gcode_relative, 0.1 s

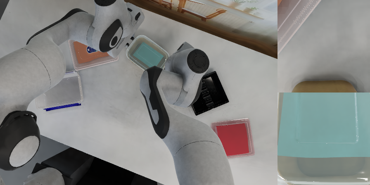R 644 -45 94, 3 22 -97, 98 -21 -2, 22. L 689 142 97, -5 -23 -97, 98 -22 0, 24. Camera 438 -14 973, 8 4 -100, 40 -92 0

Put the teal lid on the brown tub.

T1 G91 G1 X1.6 Y-0.8 Z-2.6 A0.1 B-0.1 C0.4 S23.0
T2 G91 G1 X0.5 Y0.4 Z-2.7 A0.0 B0.0 C0.0 S24.3
